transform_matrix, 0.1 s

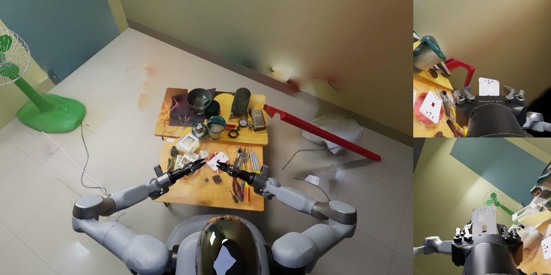R 453 -19 196, 36 91 20, 62 -7 -78, 61. L 469 52 205, 39 -90 17, -58 -10 81, 78. Camera -20 40 1352, 48 0 -88, -2 -100 -1
right matrix: 0.703 0.616 0.357 0.453 -0.402 -0.071 0.913 -0.019 0.588 -0.785 0.197 0.196; gripper: 0.061
left matrix: 0.711 -0.584 0.392 0.469 0.416 -0.100 -0.904 0.052 0.567 0.805 0.172 0.205; gripper: 0.078

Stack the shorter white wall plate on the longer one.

right matrix: 0.713 0.595 0.371 0.449 -0.435 -0.041 0.900 -0.007 0.551 -0.802 0.230 0.197; gripper: 0.020
left matrix: 0.708 -0.582 0.399 0.467 0.447 -0.069 -0.892 0.050 0.547 0.810 0.212 0.208; gripper: 0.079
